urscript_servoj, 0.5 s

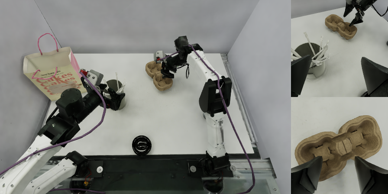R joints 15 135 127 -58 -38 -74, 506 -100 120, 17 67 -72, 97 2 25, 63. L joints -32 45 45 -10 2 -8, 262 138 291, 83 -53 -16, -52 -84 15, 95. Camera -112 10 854, 52 -1 -86, 0 -100 1
servoj([0.2558, 2.3484, 2.2112, -1.0118, -0.6584, -1.2998]) # right
rq_move(86) # right
servoj([-0.5535, 0.7840, 0.7905, -0.1703, 0.0378, -0.1432]) # left
rq_move(1) # left

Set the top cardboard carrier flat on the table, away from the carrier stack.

servoj([0.2476, 2.4209, 2.2981, -1.0550, -0.6768, -1.3302]) # right
rq_move(85) # right
